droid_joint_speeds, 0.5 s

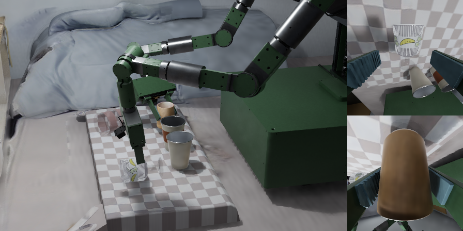R joints 120 -95 -66 -52 24 110 55, 479 -165 75, -29 71 -64, -93 -37 0, 63. L joints -125 -96 127 -60 -30 93 -37, 626 154 113, -14 -19 -97, 6 -98 19, 86. Torso joints 210. Base. Camera 818 1654 912, -18 -89 -41, -98 20 0

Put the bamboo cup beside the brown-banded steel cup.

[0.02, 0.03, 0.01, 0.20, -0.01, -0.14, -0.09, 0.74, 0.00, 0.00, 0.00, 0.00, 0.00, 0.00, 0.00, 0.00, 0.000, 0.000, 0.000, 0.000]
